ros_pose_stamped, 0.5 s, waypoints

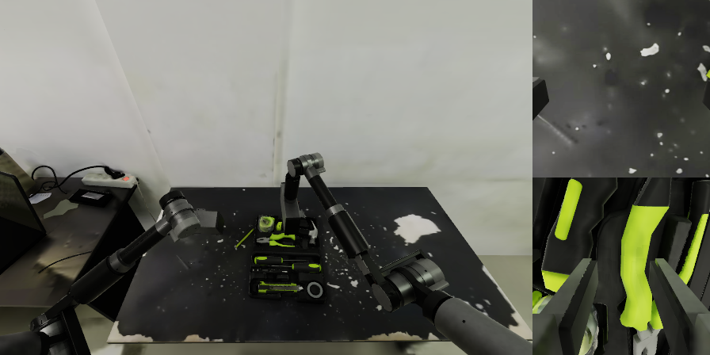R 624 -82 66, 1 0 -100, -100 -5 -1, 26. L 571 197 118, 34 -1 -94, -4 -100 -1, 78. Base. Camera 143 -1 774, 73 -1 -69, 0 -100 1
right_pose: {position: {x: 0.6237, y: -0.0818, z: 0.0659}, orientation: {x: -0.723, y: 0.690, z: -0.004, w: 0.002}}
right_gripper: {position: 0.0258}
left_pose: {position: {x: 0.5715, y: 0.1970, z: 0.1182}, orientation: {x: 0.985, y: -0.018, z: 0.174, w: 0.000}}
left_gripper: {position: 0.0781}
base: {forward: 0.0000, left: 0.0000, turn_left: 0.000}

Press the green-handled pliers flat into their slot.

right_pose: {position: {x: 0.6239, y: -0.0823, z: 0.0654}, orientation: {x: -0.722, y: 0.692, z: -0.011, w: 0.014}}
right_gripper: {position: 0.0248}
left_pose: {position: {x: 0.5715, y: 0.1972, z: 0.1182}, orientation: {x: 0.985, y: -0.018, z: 0.174, w: 0.000}}
left_gripper: {position: 0.0782}
